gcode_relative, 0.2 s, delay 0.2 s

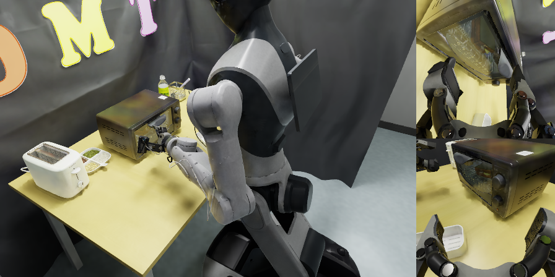R 366 -275 170, 62 78 0, 78 -62 0, 120. L 403 85 171, 93 -29 -21, 7 -43 90, 72. Camera -331 814 872, 43 -69 -58, -85 -52 0

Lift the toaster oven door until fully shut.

T1 G91 G1 X0.0 Y0.0 Z0.0 A0.0 B0.0 C0.0 S120.2
T2 G91 G1 X-6.3 Y1.1 Z0.7 A0.0 B0.0 C0.0 S72.3
